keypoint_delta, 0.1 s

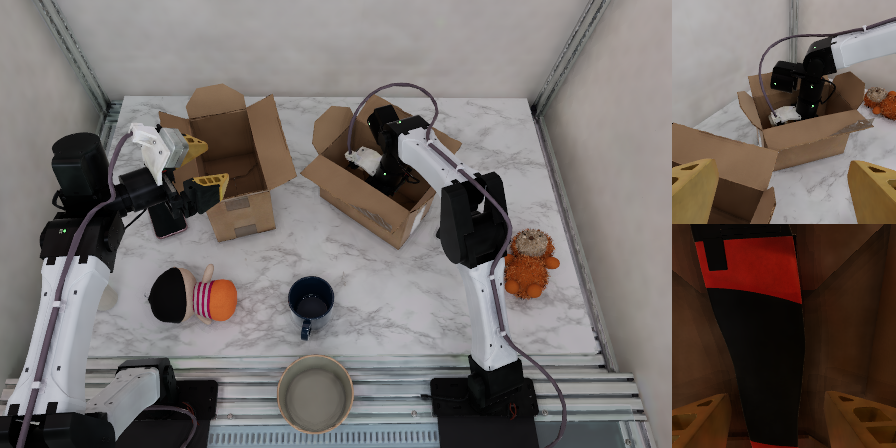R 127 938 605, -11 99 7, 60 1 80, 47. L -178 610 448, 81 17 56, 56 0 -83, 66. Camera 973, 2 87 49, 100 -3 0

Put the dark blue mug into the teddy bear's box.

R514440484487499510495496516 L500500500
